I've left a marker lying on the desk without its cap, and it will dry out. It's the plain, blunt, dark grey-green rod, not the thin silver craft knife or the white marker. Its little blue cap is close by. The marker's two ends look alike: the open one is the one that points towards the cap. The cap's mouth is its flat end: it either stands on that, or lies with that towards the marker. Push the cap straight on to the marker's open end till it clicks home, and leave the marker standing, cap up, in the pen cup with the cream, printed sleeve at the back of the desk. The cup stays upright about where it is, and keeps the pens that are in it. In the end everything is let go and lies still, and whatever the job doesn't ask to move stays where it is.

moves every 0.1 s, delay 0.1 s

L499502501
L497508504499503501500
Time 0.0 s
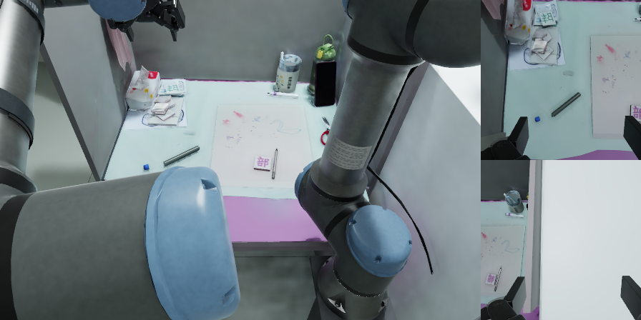C546 R619513429499588548600500501088 L452589428502588547600498501088

L493518509497506503500
L490529514496510505500
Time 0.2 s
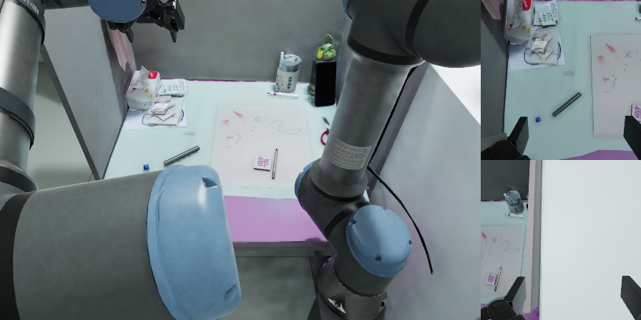C546 R619513429499588548600500501088 L451592429502589546600499497088

L486538516495513506500
L483546517494516507500
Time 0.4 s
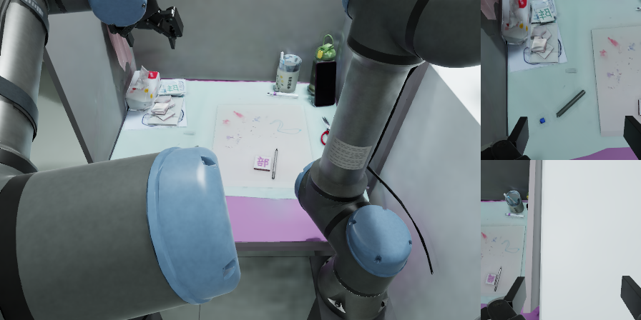C546 R619513429499588548600500501088 L449598431502590543599503490088

L481553517492518507500
L480560516492520507500
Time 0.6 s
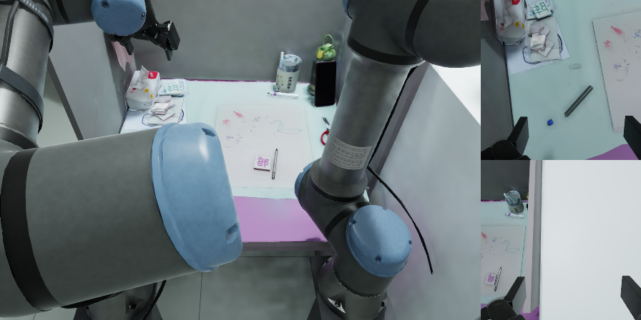C546 R619513429499588548600500501088 L446607435502592539597507479088

L478565513492522507500
L478568510492524506500
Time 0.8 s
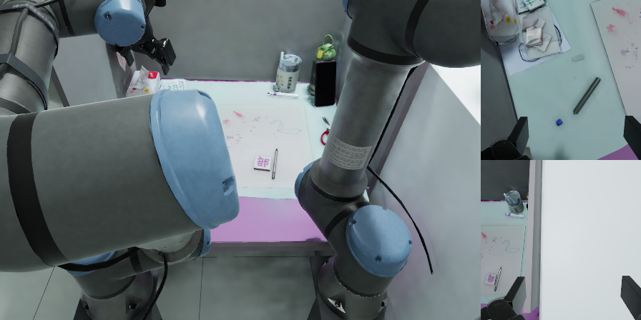C546 R619513429499588548600500501088 L442619437503594534593510466088

L479570506491525506500
L481570501491526505500
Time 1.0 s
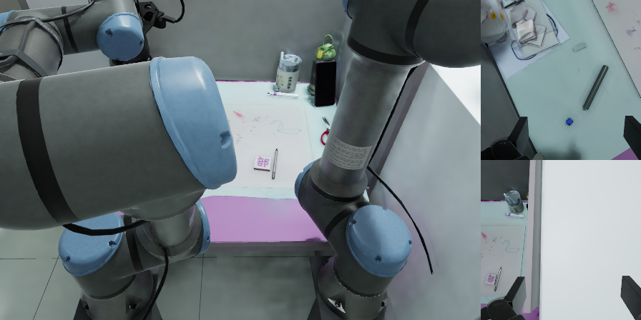C546 R619513429499588548600500501088 L438631438504596528586511451088

L483570496492526504500
L484568492493525502500
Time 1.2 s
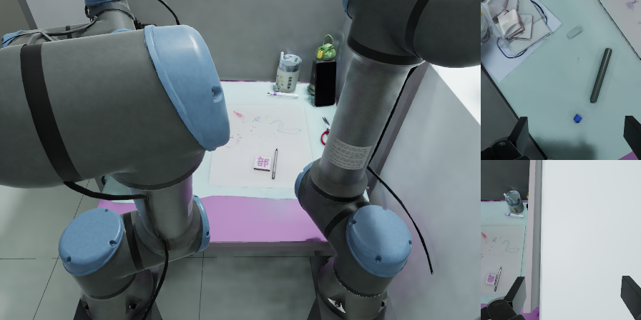C546 R619513429499588548600500501088 L435644438505597522577510437088

L487565488493524501500
L489560486494523500500
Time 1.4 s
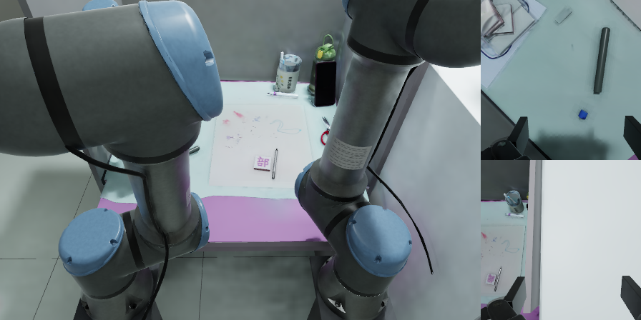C546 R619513429499588548600500501088 L432656436507598517566508425088

L492554484494522500500
L494547484495519499500
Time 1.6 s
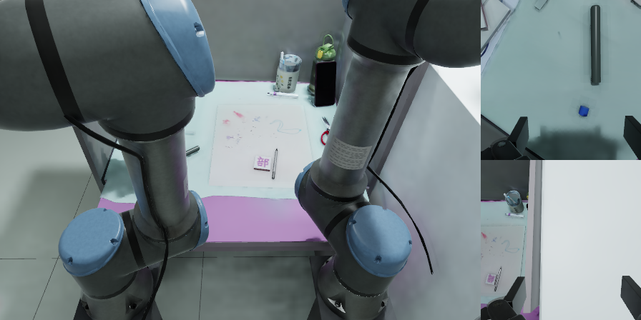C546 R619513429499588548600500501088 L431666433509599512555505416088

L497539484496517499500
L497532486497514498500
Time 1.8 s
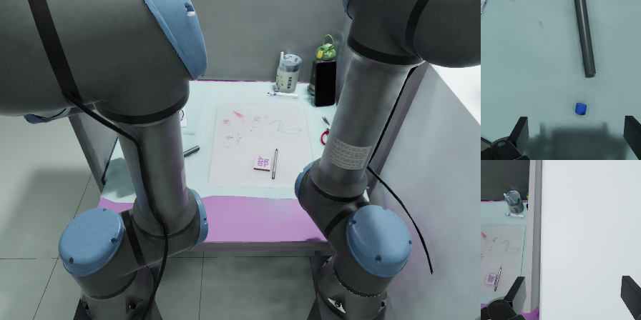C546 R619513429499588548600500501088 L430673430511599508545502411088

L499523489498510499500
L499514493499506499500
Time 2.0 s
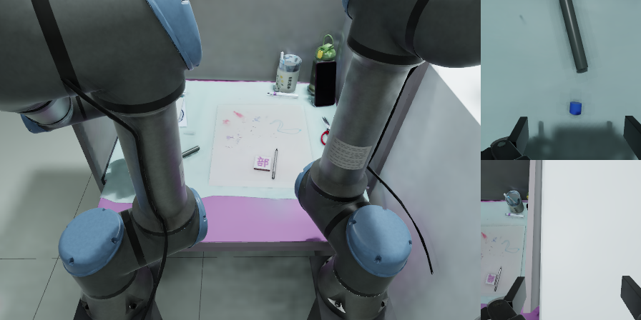C546 R619513429499588548600500501088 L429678428513599505538500408088

L500506497
L499502499
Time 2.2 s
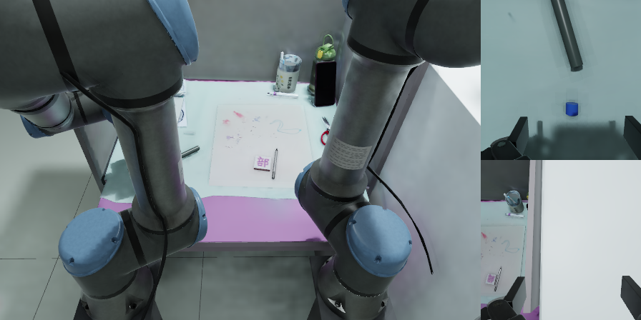C546 R619513429499588548600500501088 L429680427513599505536500407088

hold
hold
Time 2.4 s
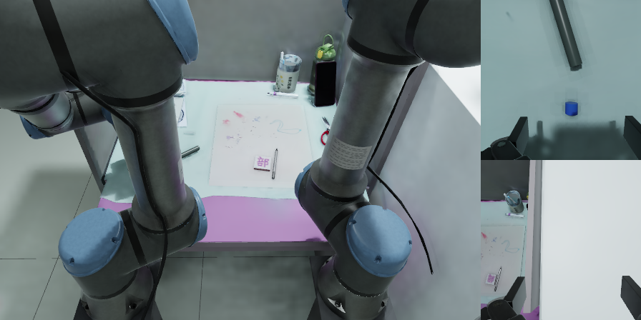C546 R619513429499588548600500501088 L429680427513599505536500407088

hold
R497502504500498499500
R489508513499492498500
R476518527498483495500
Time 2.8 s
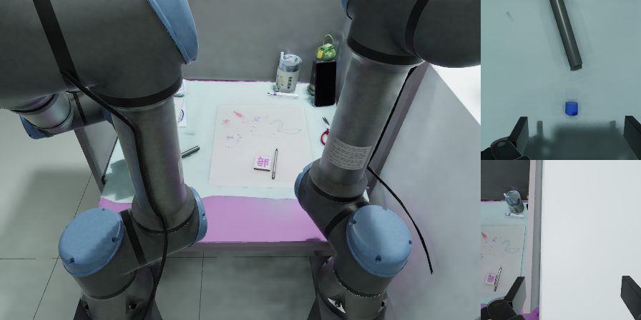C546 R618514431499588548600500504088 L429680427513599505536500407088

R461528540497474492500
R446538549497467489500
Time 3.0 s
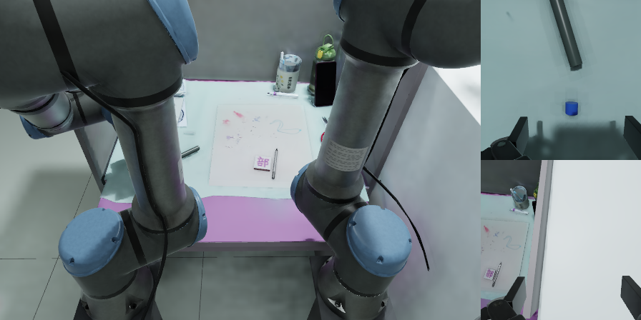C546 R613518438495589546598496518088 L429680427513599505536500407088

R430545553497462488500
R417551551497459487500
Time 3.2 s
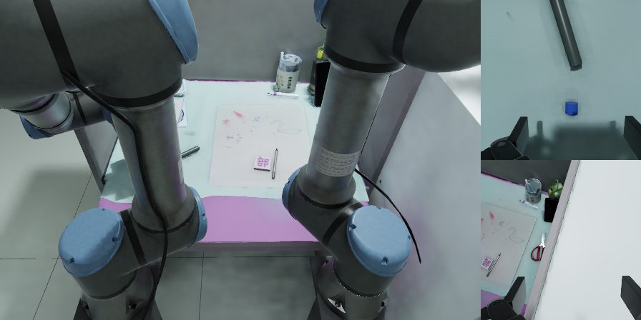C546 R601526447492590542591489541088 L429680427513599505536500407088

R407555545498458487500
R403556534499460487500
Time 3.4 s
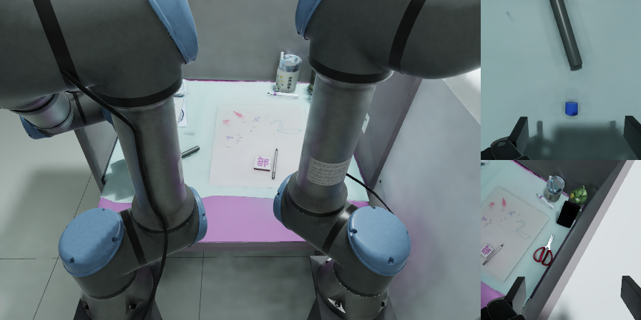C546 R585536456488592538576483563088 L429680427513599505536500407088

R405555524500463489500
R415548513501468490500
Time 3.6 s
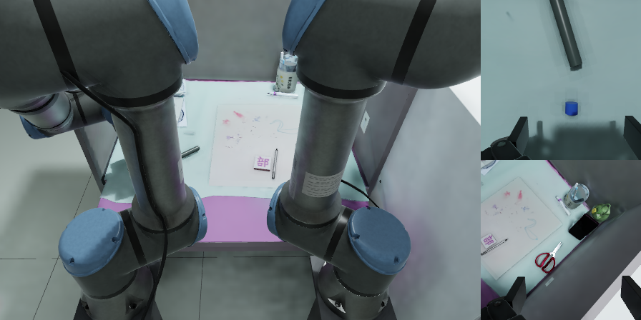C546 R567546462487593535557478579088 L429680427513599505536500407088

R433538506501475493500
R457524501501485495500
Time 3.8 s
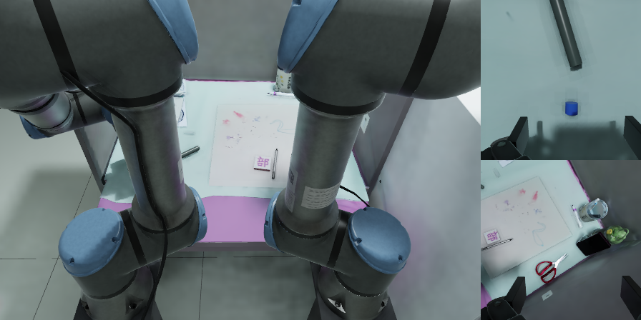C546 R554554463485593533541475588088 L429680427513599505536500407088

R481510500500493498500
R495502499
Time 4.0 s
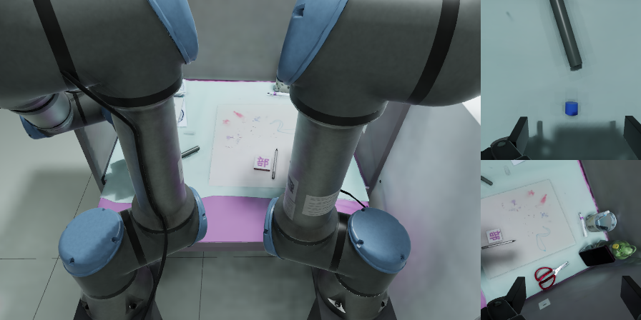C546 R549557463485593532535475590088 L429680427513599505536500407088

hold
hold
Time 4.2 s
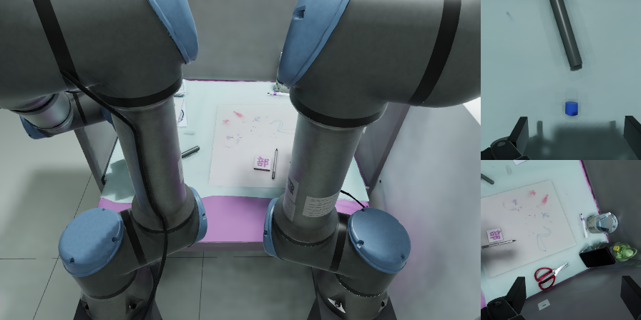C546 R549557463485594532535475590088 L429680427513599505536500407088

hold
R490516510499496501500
R461559532495484504500
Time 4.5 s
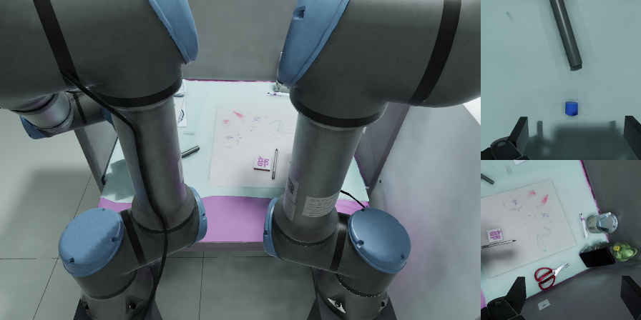C546 R548558463485594532534475591088 L429680427513599505536500407088

R416622551490467508500
R430600538492473507500
